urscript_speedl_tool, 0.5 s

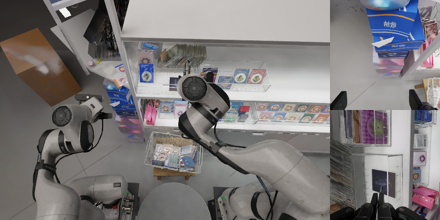R 87 685 521, 3 78 62, -5 62 -78, 6. L -343 844 451, 2 88 48, 100 1 -6, 89. Camera 1379, -1 87 49, 100 1 0

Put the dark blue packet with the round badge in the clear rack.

speedl(in_tool([-0.015, -0.084, 0.078, 0.13, 0.00, 0.01]), a=5) # right
rq_move(254) # right
speedl(in_tool([0.000, 0.000, 0.000, 0.00, 0.00, 0.00]), a=5) # left
rq_move(1) # left
